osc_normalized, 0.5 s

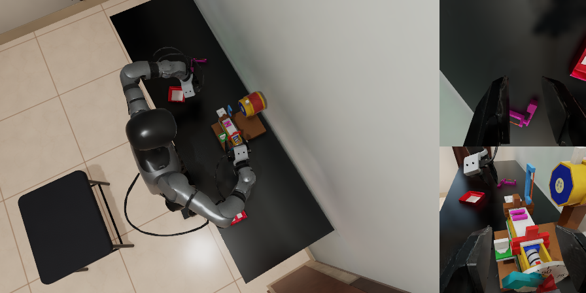R 285 -45 178, 18 96 -21, 98 -18 1, 58. L 260 308 80, 31 0 -95, -90 31 -30, 30. Camera 87 -322 1257, 12 25 -96, 90 -44 0

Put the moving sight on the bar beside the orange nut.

[0.000, 0.000, 0.000, 0.000, 0.000, 0.000, -0.49, 0.032, 0.158, -0.057, 0.263, 0.037, -0.056, 0.30]
